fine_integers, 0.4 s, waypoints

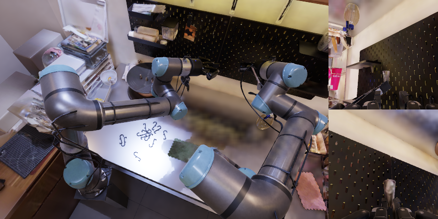R 506 -375 424, 79 20 -57, -24 97 0, 11. L 460 -243 441, 34 -89 -29, 93 36 0, 30. Camera -192 -24 1038, 56 3 -83, 6 -100 0
50555,-37503,42413,-2643,21704,1398,1113,45994,-24264,44085,11077,16020,-8189,3042

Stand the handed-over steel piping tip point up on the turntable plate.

48469,-30489,42248,-4008,21539,2110,0,46021,-24245,44085,11077,16018,-8191,2998
